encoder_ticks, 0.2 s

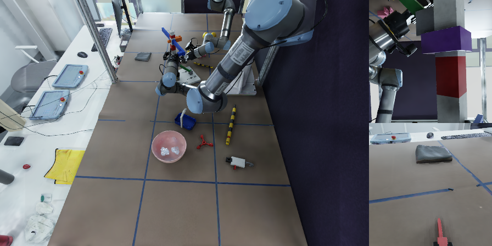R joints 13 -73 96 -76 43 97, 463 -258 18, 80 -19 -57, -24 -97 0, 12. L joints -39 -139 -52 -223 -117 -209, 475 -5 286, -5 -100 0, 100 -5 -1, 57. Camera 360 1117 1016, 3 -58 -82, -100 -4 -2
2193,1215,3138,1188,2540,3156,12,1605,472,1453,-488,712,-331,57

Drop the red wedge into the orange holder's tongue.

2195,1212,3153,1178,2541,3154,0,1605,472,1453,-488,712,-331,57
